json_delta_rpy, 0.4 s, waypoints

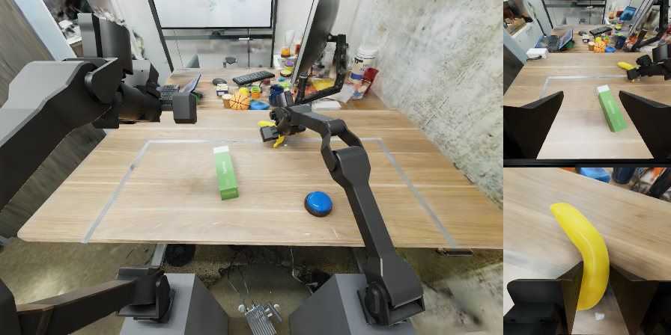R 633 -85 20, 62 11 -78, 28 -96 10, 30. L 347 241 296, 79 -3 -62, -3 -100 2, 86. Camera -69 29 545, 69 1 -73, 1 -100 -1

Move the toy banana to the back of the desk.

{"right": {"position": {"x": 1.1, "y": 1.2, "z": -2.7}, "rotation": {"roll": 0.4, "pitch": -0.3, "yaw": -0.2}, "grip": 0.00}}
